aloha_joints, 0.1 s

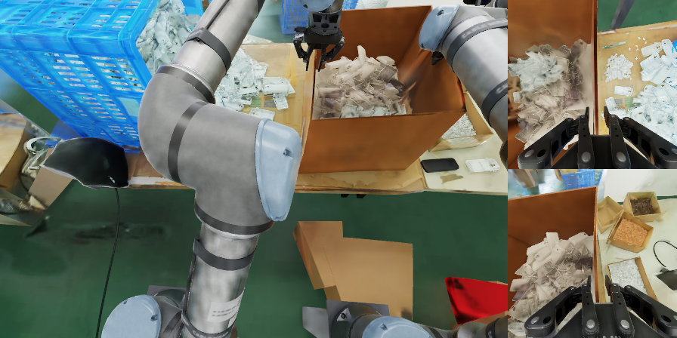R joints -98 -112 -81 -52 91 -3, 720 -482 268, 42 -3 -91, -8 -100 0, 32. L joints -108 -132 -42 -97 90 -193, 695 -113 259, -1 0 -100, 9 100 0, 33. Camera 74 2 754, 47 7 -88, 7 -100 -4
[-1.881, -2.306, -0.725, -1.685, 1.567, -3.365, 0.38, -1.715, -1.961, -1.415, -0.907, 1.596, -0.060, 0.37]

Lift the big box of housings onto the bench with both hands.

[-1.884, -2.268, -0.718, -1.730, 1.567, -3.369, 0.84, -1.714, -1.913, -1.407, -0.963, 1.596, -0.059, 0.84]
